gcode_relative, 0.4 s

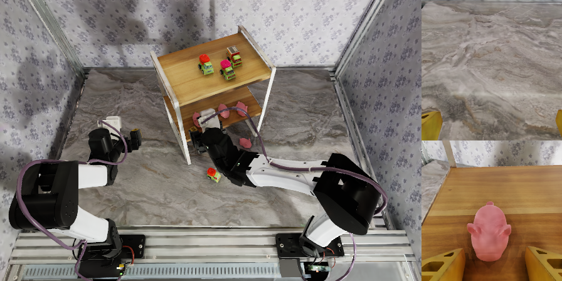R 332 23 174, 87 36 -34, 39 -92 0, 46. L 380 321 69, 89 3 -45, 4 -100 2, 93. Camera -112 -4 852, 50 0 -86, -1 -100 -1

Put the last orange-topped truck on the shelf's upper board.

T1 G91 G1 X-46.7 Y-22.2 Z-0.1 A-1.8 B3.1 C7.7 S51.6
